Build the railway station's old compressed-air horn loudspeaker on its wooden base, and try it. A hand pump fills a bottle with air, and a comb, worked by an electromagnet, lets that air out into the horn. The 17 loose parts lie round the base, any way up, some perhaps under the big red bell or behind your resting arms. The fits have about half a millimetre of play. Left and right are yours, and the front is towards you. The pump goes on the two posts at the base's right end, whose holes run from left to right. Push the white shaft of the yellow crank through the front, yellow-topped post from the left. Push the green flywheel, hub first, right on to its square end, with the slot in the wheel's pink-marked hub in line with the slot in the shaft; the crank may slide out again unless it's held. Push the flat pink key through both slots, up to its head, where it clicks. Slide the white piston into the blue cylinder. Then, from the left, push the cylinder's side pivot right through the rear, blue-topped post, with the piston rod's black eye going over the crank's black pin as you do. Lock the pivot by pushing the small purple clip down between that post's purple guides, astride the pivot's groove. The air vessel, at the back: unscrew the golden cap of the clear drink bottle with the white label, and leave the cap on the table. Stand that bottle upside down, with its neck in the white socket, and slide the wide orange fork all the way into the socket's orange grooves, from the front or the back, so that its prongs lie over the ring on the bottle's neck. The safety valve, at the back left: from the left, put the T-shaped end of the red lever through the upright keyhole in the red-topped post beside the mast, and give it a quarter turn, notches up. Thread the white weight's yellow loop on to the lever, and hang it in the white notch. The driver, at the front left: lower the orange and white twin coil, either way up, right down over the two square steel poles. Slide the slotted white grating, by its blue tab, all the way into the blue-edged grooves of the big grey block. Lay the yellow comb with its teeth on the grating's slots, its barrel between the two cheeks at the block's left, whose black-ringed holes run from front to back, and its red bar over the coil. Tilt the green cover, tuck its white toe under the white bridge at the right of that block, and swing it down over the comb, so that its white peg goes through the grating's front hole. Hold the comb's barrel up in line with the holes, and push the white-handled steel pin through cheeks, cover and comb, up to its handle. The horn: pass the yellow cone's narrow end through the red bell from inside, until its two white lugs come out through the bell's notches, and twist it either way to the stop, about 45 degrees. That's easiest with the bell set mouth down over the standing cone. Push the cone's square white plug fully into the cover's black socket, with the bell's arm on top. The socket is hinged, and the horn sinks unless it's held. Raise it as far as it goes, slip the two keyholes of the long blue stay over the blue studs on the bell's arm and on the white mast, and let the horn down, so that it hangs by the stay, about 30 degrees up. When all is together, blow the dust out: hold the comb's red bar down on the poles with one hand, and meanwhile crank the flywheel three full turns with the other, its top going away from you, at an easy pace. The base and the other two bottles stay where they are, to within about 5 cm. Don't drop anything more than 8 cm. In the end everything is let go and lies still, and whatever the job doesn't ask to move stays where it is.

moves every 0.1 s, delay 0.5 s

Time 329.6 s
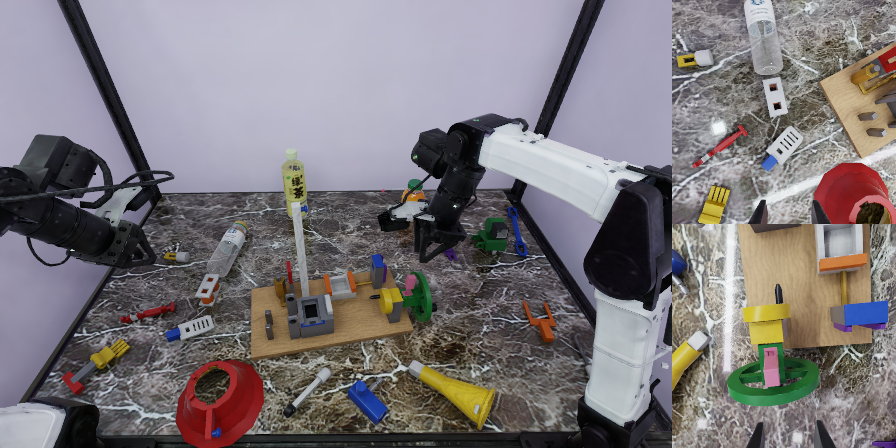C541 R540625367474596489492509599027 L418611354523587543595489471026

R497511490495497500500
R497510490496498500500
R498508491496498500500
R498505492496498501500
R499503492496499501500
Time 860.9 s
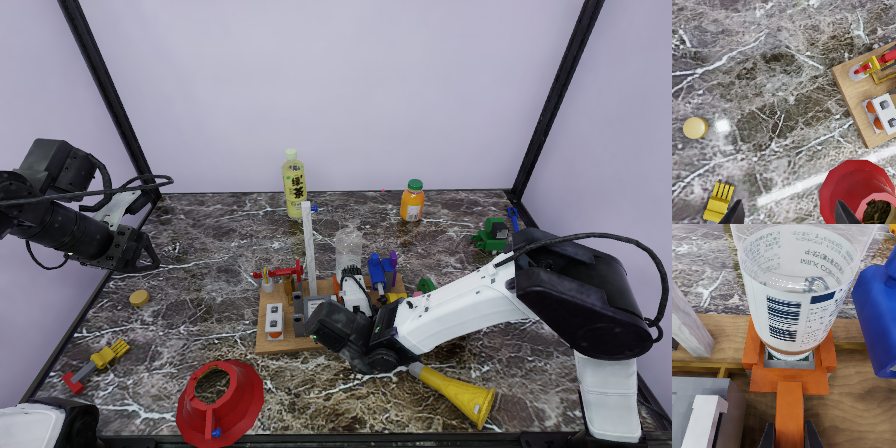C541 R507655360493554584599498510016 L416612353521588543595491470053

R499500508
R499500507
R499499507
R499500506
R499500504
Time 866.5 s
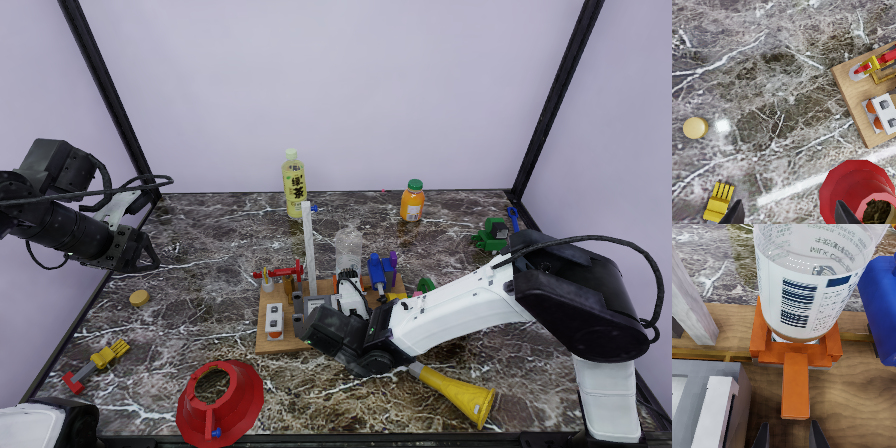C541 R506655357493557582599495511022 L416612353521588543595491470053

R506488502
R506493501
R506501500
R505506500
R503505500
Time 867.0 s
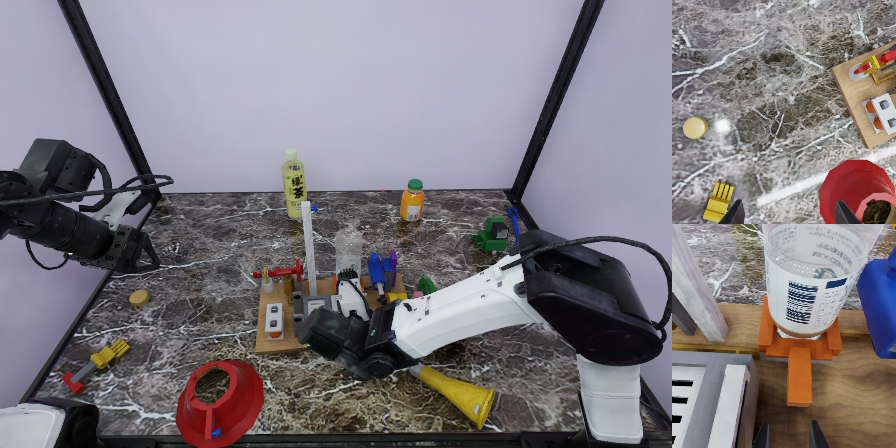C541 R505653355492556582599497511022 L416612353521588543595491470053

R501504500
R500503501
R500503501
R500503501
R500502501
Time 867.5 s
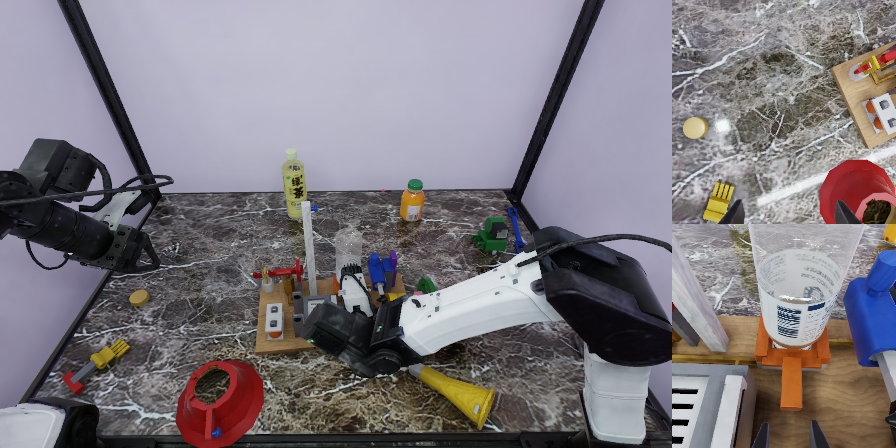C541 R506650355492555583599499511022 L416612353521588543595491470053

R500502501
R500502500
R500502500
R500502500
R500502500
R500502500
R502495500 L496504497498501501500
R503488500499500500500 L492509495496502502500
R507474500498500500500 L484518491491505505500
R509459500497500501500 L478527486487507507500
R507451500498499504500 L479530483486508507500
R505442499498498506500 L479532480485510508500
R505444498497497505500 L479532478484512508500
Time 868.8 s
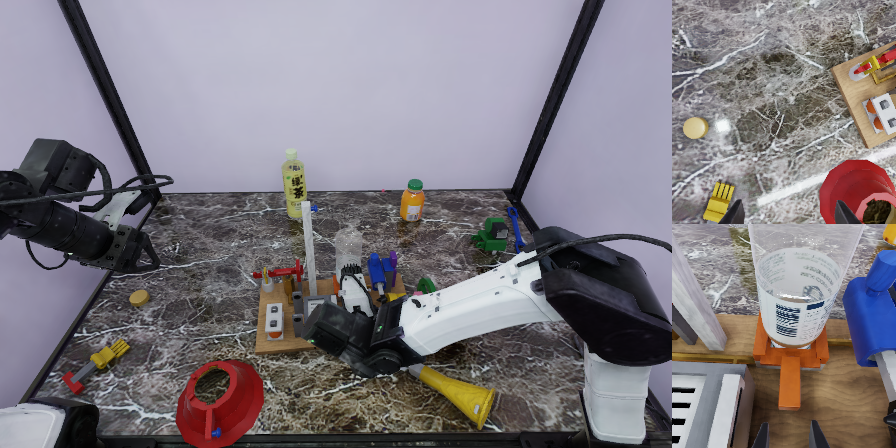C541 R507650355492555583599497511022 L416612353521588543595492470054

R507448497495497503500 L477532478484512508500
R507447496495497502500 L475534477483512509500
R509447495494497502500 L474535476483512509500
R510448494495496501500 L473533477483512510500
R514449494494496501500 L471533476483512511500
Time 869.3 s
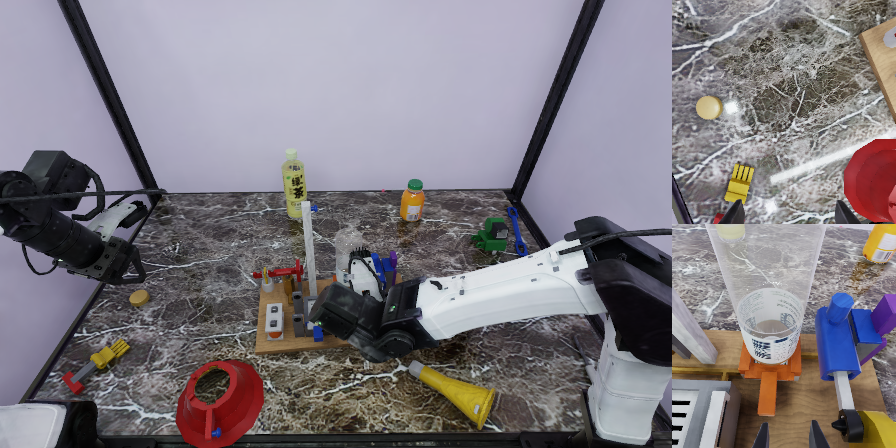C541 R511639356494556583599496509022 L408619351515594532594496467054

R517450494494496501500 L469534476482512511500
R516454494494496501500 L471531476483511511500
R525461494492495501500 L470532477483511511500
R533468492490494501500 L470534478484511511500
R532477492490494501500 L474529482486510509500
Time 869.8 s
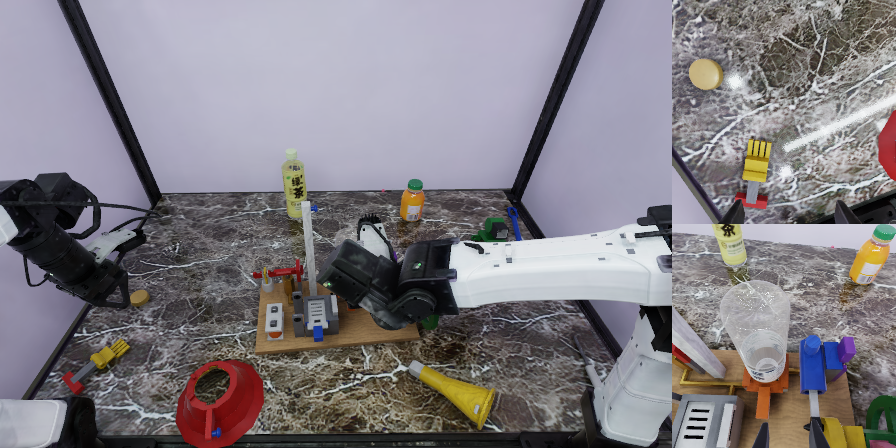C541 R514621357493558581599497510022 L398630345509599515591498458054

R535483491489494502500 L479526486489508507500
R536492490489492502500 L484522490493507506500
R539500490487492501500 L486523490494505505500
R543502489487491501500 L490520490495504504500
R540501489487490502500 L493516492496502503500
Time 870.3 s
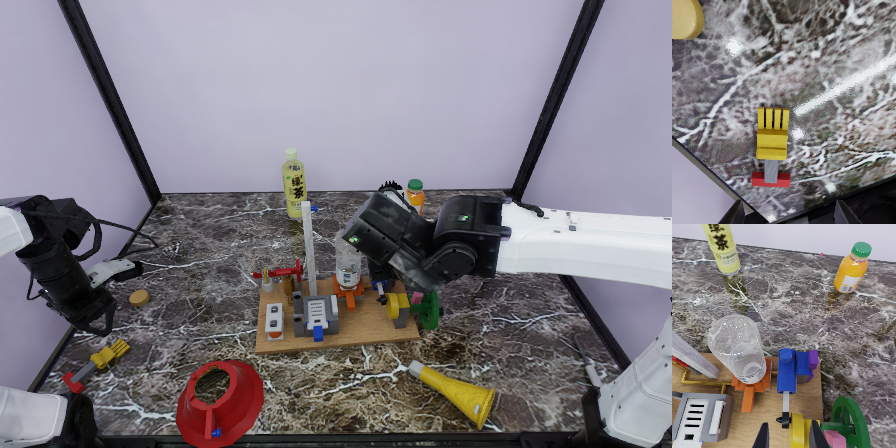C541 R523607357493562578599497511022 L388642338498600495586499448054

R538502488487490502500 L495512493497502502500
R537503488487489502500 L496508493497501501500
R536503487486489503500 L497506493497501501500
R534504487487488503500 L498504492496501501500
R534506486487488503500 L499504492496501501500
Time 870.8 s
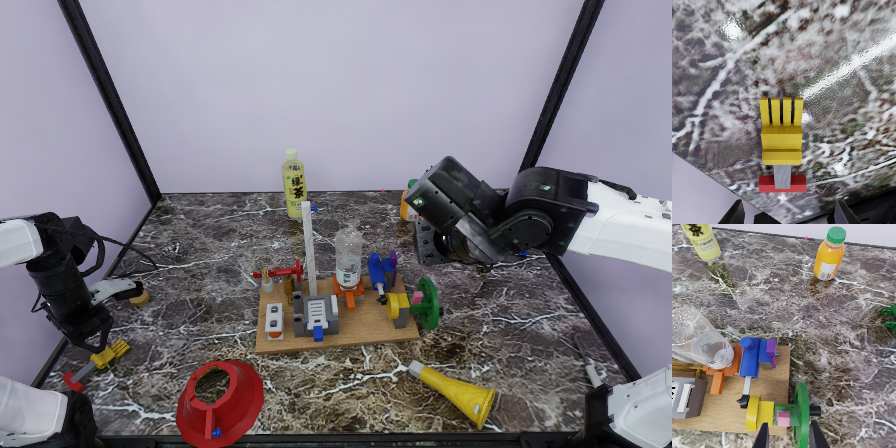C541 R540603357491570571599499513022 L384650336493599489582500443054

R532509486487487503500 L499504491496501500500
R529510486487487503500 L499504491495501500500
R523512487489486504500 L499503491496500500500
R515512487491486504500 L499502494497500500500
R509512488493487505500 L499500496
